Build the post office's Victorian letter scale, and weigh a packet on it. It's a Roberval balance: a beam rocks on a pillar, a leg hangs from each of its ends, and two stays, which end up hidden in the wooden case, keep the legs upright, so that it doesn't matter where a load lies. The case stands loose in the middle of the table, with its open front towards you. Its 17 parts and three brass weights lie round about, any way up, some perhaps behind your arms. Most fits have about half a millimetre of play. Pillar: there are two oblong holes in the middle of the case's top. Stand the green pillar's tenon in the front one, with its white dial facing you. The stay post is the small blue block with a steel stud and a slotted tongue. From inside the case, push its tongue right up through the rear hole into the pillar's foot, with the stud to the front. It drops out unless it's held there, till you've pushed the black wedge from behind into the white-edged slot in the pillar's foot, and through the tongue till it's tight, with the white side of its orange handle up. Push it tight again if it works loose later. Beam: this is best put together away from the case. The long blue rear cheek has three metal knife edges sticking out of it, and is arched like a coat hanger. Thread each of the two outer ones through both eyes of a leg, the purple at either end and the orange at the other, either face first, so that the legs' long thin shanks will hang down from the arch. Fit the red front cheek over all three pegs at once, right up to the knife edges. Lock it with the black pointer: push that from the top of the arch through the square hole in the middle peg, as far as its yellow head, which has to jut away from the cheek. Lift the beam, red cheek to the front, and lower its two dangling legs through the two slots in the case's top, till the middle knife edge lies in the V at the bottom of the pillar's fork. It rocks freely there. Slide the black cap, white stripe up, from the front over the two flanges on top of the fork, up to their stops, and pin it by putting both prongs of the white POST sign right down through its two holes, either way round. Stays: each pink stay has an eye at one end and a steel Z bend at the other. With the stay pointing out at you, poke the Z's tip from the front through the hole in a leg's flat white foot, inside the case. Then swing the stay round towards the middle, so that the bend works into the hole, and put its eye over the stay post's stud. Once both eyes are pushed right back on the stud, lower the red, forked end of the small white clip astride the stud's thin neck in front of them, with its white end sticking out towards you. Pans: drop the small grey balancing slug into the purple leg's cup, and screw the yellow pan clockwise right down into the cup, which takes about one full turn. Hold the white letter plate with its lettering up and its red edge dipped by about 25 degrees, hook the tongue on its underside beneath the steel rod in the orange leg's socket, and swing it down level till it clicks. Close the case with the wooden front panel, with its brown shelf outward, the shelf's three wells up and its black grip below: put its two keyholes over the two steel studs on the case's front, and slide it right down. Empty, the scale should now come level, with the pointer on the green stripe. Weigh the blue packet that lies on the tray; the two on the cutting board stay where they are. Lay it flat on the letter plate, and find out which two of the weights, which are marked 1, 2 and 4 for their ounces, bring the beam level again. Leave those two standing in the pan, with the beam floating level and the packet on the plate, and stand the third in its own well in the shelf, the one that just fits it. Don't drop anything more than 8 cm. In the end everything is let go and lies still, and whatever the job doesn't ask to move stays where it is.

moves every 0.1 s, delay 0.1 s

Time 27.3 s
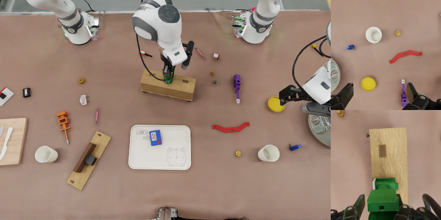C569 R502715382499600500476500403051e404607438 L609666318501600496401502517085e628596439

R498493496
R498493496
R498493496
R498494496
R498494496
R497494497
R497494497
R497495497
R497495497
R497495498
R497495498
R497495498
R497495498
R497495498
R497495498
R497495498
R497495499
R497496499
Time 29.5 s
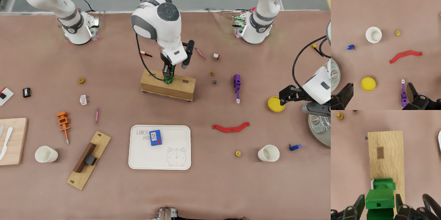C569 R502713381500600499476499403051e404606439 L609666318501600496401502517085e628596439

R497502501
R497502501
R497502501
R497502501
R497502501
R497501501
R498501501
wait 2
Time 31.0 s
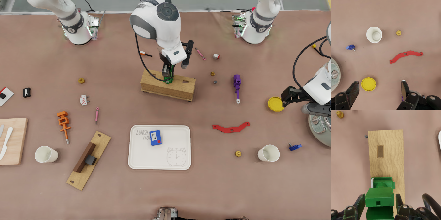C569 R502712381500600499477499403051e403606439 L610667318501600496401502516064e628596438

R497472501501501500500 L532551488501488501500
R495469501502503500500 L537558486501486501500
R483470499502507500500 L540563485501484501500
R472471498503511499500 L540564484501483501500
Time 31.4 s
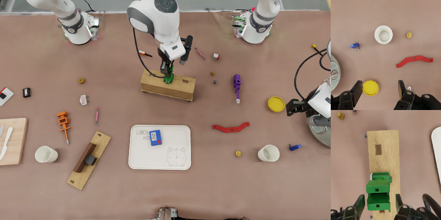C569 R499704380499600497476497403051e400603442 L620681314502600497400502505060e630598434

R456472497503518499500 L539564485501483501500
R442472497503522498500 L539563484501483502500
R430472498503526498500 L538562484501483502500
R424472498503527498500 L537561484500483502500
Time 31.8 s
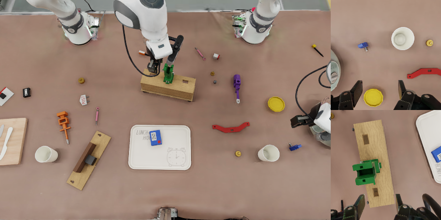C569 R487696376499600498462497407051e393599447 L633700309502600499401502489060e632602426

R421474499502529498500 L534558484500484502500
R422476499502529498500 L531554485500485502500
R423481500502529498500 L526546486500486502500
R424485499502529497500 L523540485500488503500
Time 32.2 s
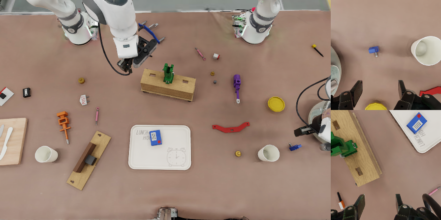C569 R459688372497600498437497422051e380593459 L646720306502600500404502474060e636609417

R425490498502530497500 L519532485500489503500
R426493498502530497500 L516527485500490502500
R427498497502530497500 L512521486500492502500
R428502497502530496500 L508516488499494502500
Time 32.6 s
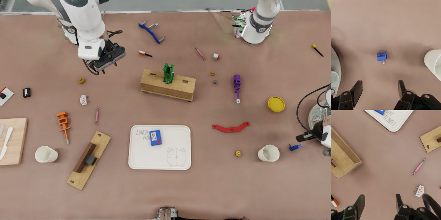C569 R436686370497600498420496440051e373591467 L652728304501600501406502467060e638613412

R429506496501529496500 L504510490499495502500
R430509494500529496500 L501505493499496502500
R436512493500528496500 L499502494499497501500
R440513491499527496500 L499501495499497501500
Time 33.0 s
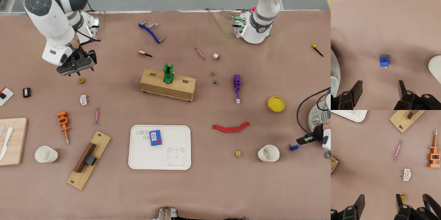C569 R411689368497600501406497465051e368590474 L654731302501600501407501464060e638615410

R447513491499524497500 L499501495499497501500
R453512491498521497500 L498501496
R462509491498518498500 L498501496
R468506492498515499500 L498501496
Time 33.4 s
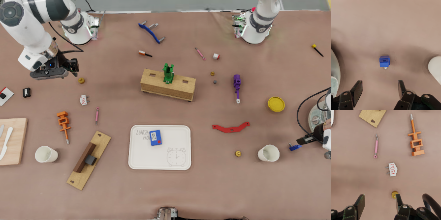C569 R393694366499600502401499486051e366591476 L654731302501600501407501464060e638615410

R477503492498512499500 L498501496
R483500493498510500500 L498501496
R491498493498507500500 L498501496
R496496494498505500500 L499502497
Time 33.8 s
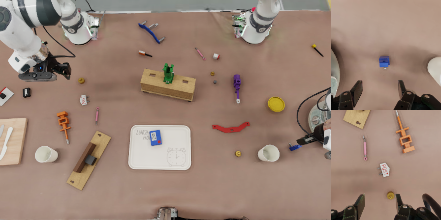C569 R385697365500600502400500497051e366591476 L653731302501600500407501463060e638615410

R499496494498503500500 L500502498
R500495494498503500500 L500502498
R500495494498503500500 L500501499
R500495494498503500500
R500495494498503500500
R500495494498503500500
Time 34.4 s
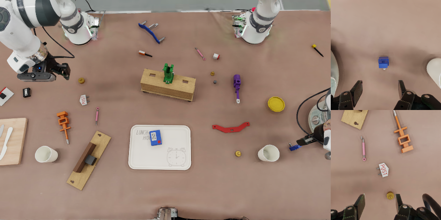C569 R384697365500600502400500498051e366591476 L653731301500600500408500462060e638615409

R500496495
R500496497
R501497498
R501497498
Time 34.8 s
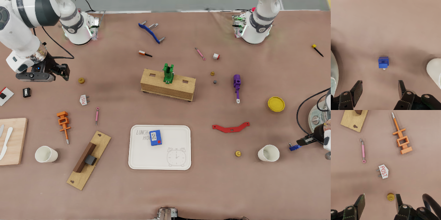C569 R384697364500600500400500501051e366591476 L653731301500600500408500462060e638615409

R501498498
R501498498
R501498498
R501498498
R501498498
R501498499
R501498499
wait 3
L502507495500500500486
L503514489500499500486
L504521486500498501487
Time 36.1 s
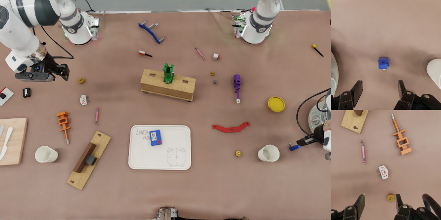C569 R384696364500600500400500501051e366591476 L653732301500600500408500462053e638616409

L505524484
L504521486
L503518490
L502514494
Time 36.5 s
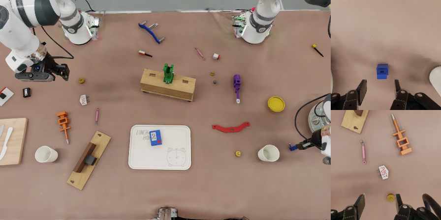C569 R384696364500600500400500501051e366591476 L654738297500600500408500460046e639621405

L502511497
L502509499
L501506499
L501506499
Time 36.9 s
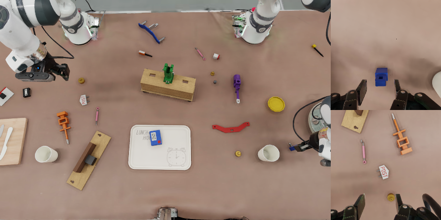C569 R384696364500600500400500501051e366591476 L654742296500600500408500460046e639623403

L501507499
L501508499
L501506499
L501504500
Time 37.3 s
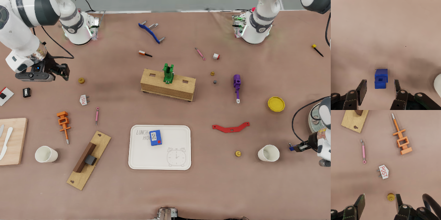C569 R384696364500600500400500501051e366591476 L654744296500600500408500460046e639624402

hold
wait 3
L501502500
L501504500
L501506500
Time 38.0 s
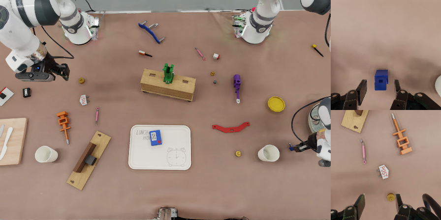C569 R384696364500600500400500501051e366591476 L655745296500600500408500460046e639625402

L500507501
L499506501
L499504501
L499502500
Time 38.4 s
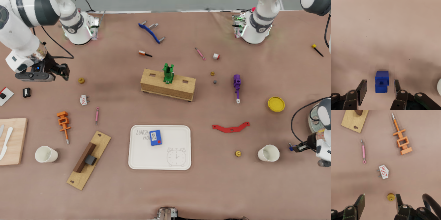C569 R384696364500600500400500501051e366591476 L655747296500600500408500460046e640625401

hold
hold
L499500500500500500460
L499500500500500500460
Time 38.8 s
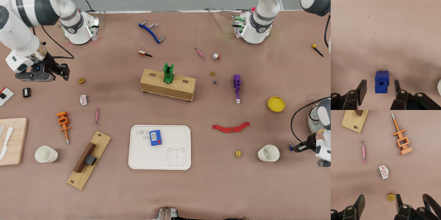C569 R384696364500600500400500501051e366591476 L655747296500600500408500460046e640625401

L499500500500500500460
L499500500500500500470
L499500500500500500481
L499500500500500500481
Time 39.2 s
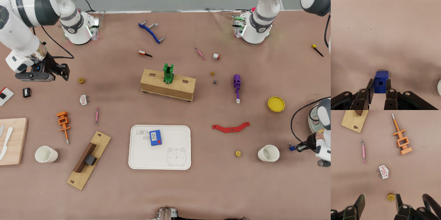C569 R384696364500600500400500501051e366591476 L655747296500600500408500460020e640625401

L499500500500500500481
hold
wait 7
R509497502498497500493 L501495501
R518493505495493500493 L501489501
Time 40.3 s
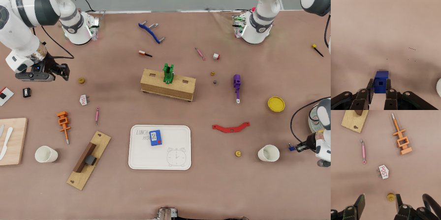C569 R384696364500600500400500501051e366591477 L655747296499600500408499460020e640625401

R533487510491488501493 L500482501
R544481515487484501500 L499476502
R555476522483480501500 L488470510501499502490
R561473528480477501500 L478467519502499503490
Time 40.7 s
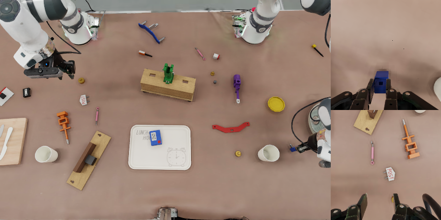C569 R397692365499600492401498488044e365591482 L654744294499600499409499460020e639624402

R564471531478475501500 L462464529503498506490
R565470532478474501500 L449462539504497508490
R565471531478473501500 L439460547505496510490
R564472529478473502500 L434459552505495511490
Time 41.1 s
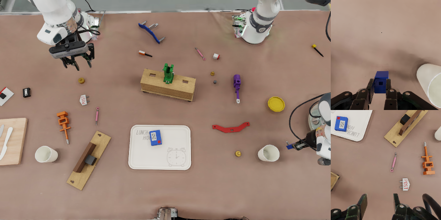C569 R416683372502597475406493467044e362593492 L645736298494600500409495458020e638619406

R564473527478473502500 L433458554504495511490
R564473526478473502500 L433458555504495511490
R564473525478473502500 L434459556504495511490
R564472524478473502500 L435459556504494511490
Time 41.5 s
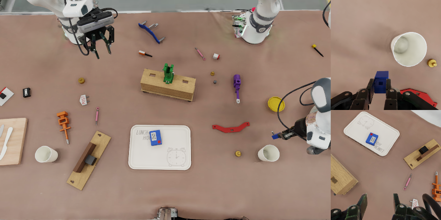C569 R439674379510589456418483446044e359596500 L624725308483599502412486454020e635610416

R564472524478473502500 L435460555504494511490
R564472524479473503500 L436460555504494511490
R561473522480474503500 L436460554504495511490
R559473520481476503500 L437460553504495511490
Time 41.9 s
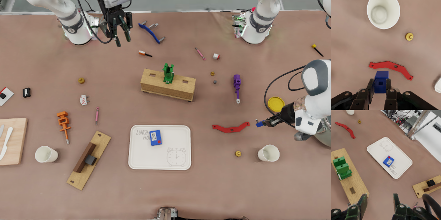C569 R460666387523578442435468431044e358597502 L604714320472596504417478449020e631602426

R554476516483479503500 L437461553504495510490
R551480512485481502500 L437461552504495510490
R541493500489486502500 L438461552504494511490
R534505488492490502500 L438461552504494511490
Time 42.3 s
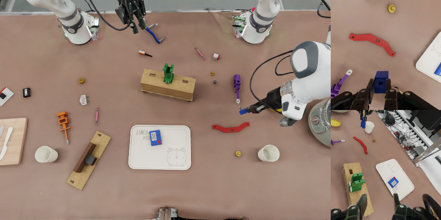C569 R476658394535568435450455426044e360598503 L584703331462592506422472444020e628597437

R524513480496494502500 L439461551504494511490
R518516477499496501500 L440461551503495511490
R513512482 L440461550503495511490
R510507488 L440462550503495511490
